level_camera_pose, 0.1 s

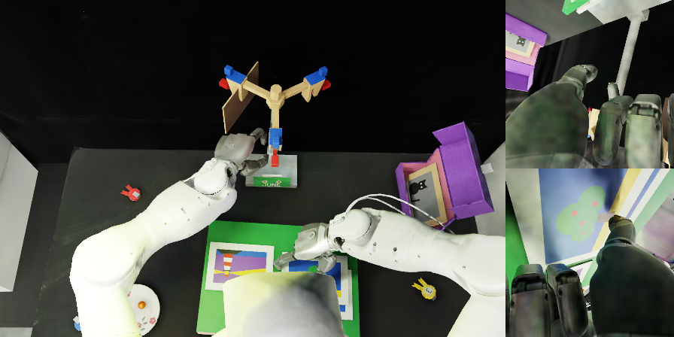R 119 1169 282, -9 93 -36, 83 -13 -54, 92, tips -62 -45 199, -60 -152 199, -22 -77 99, -1 -79 92, 17 -86 81. L 25 1069 590, 53 77 34, -18 -29 94, 26, tips -45 81 195, -43 114 196, -20 76 100, 0 78 94, 19 84 83. Camera 1232, 0 90 45, 100 1 0
R530792320491593464583487446092t500500500i500500500m500500500r500500500l500500500 L506767397553577534482471594026t500500500i500500500m500500500r500500500l500500500

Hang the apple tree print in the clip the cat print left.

R533792319492593464584487447095 L506767398553577534482471594028
